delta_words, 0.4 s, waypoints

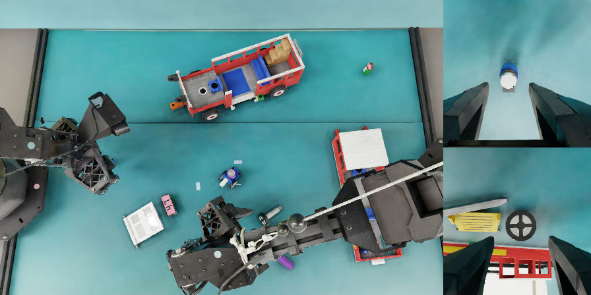R 56 771 77, 56 74 38, -56 0 83, 44. L -243 759 206, 20 97 16, 63 0 -77, 33. Camera 809, -1 96 29, 100 1 0

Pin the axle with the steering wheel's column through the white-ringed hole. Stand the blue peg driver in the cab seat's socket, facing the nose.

R right 7 down 5 away 9 cw 1 tipleft 2 open 1 L left 1 down 20 away 4 tipleft 1 open 1
